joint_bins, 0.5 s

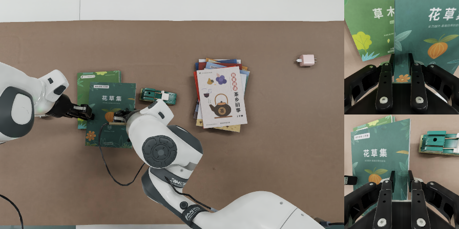R joints 28 29 18 -99 -20 154 64, 548 147 114, 35 33 -87, -2 -93 -37, 26. L joints -8 11 1 -114 -24 113 12, 536 302 97, -19 -36 -91, -2 -93 37, 26. Camera 455 11 861, 11 0 -99, -1 -100 0

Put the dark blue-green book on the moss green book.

138 169 127 193 129 105 112 76 137 148 132 152 128 122 134 76
